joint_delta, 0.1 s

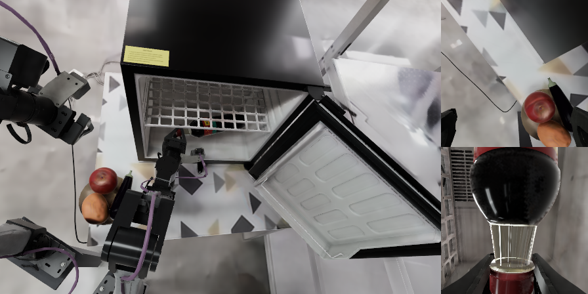R joints 18 114 41 71 -1 88, 474 5 157, 95 32 -4, -3 -5 -100, 30. L joints 12 75 90 -78 7 12, 281 190 311, 48 -2 -88, -3 -100 1, 90. Camera 115 -163 871, 48 4 -88, 47 -85 22

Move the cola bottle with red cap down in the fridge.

R508540532401500480470
